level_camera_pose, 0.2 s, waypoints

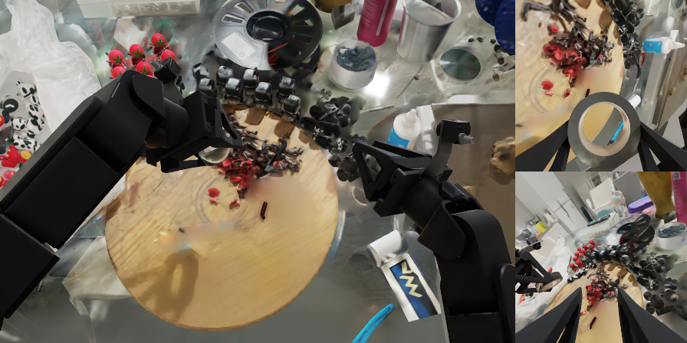R 148 628 397, -53 21 82, 78 51 37, 35. L -55 664 421, 60 79 12, 79 -61 9, 60. Camera 820, 0 86 50, 100 0 0
R537657349447521582578551537035 L486666355560579512579439509060

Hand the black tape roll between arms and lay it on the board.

R549662362469554578594528518042 L472674356530588537595471491019
